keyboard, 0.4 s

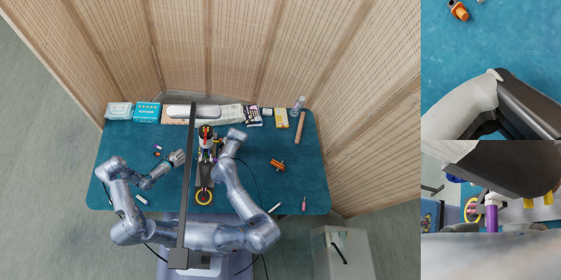R 49 1189 510, -55 64 -54, 7 68 73, 30, tips -10 101 119, -23 123 145, -29 85 92, -45 83 82, -60 78 70. L -201 1260 510, -26 94 19, 81 11 57, 38, tips -2 90 120, 16 121 145, 19 65 66, 34 65 59, 50 71 53. Camera 1322, 0 89 46, 100 0 0

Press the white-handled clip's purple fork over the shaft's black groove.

R> z7 L> a34 f2 w31 q5 l1 x3
